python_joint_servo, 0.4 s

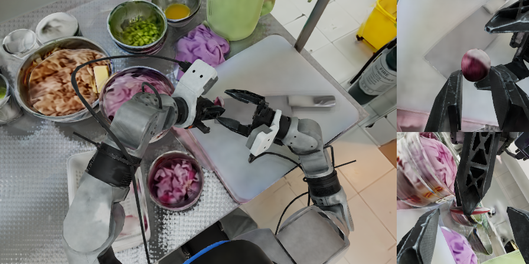R joints 8 -30 -32 -28 1 -20 46, 267 -193 153, 83 55 3, 26 -44 86, 62. L joints -115 12 -71 42 -90 56 -33, 277 -178 149, -8 -76 -64, -95 -13 27, 22. Camera 103 -11 618, 30 -21 -93, -57 -82 0
right.servo_j([0.135, -0.529, -0.561, -0.495, 0.019, -0.354, 0.807])
right.gripper.move(0.062)
left.servo_j([-2.000, 0.209, -1.237, 0.730, -1.575, 0.984, -0.580])
left.gripper.move(0.022)

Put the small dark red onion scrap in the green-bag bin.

right.servo_j([0.055, -0.542, -0.479, -0.490, -0.070, -0.286, 0.775])
right.gripper.move(0.047)
left.gripper.move(0.016)
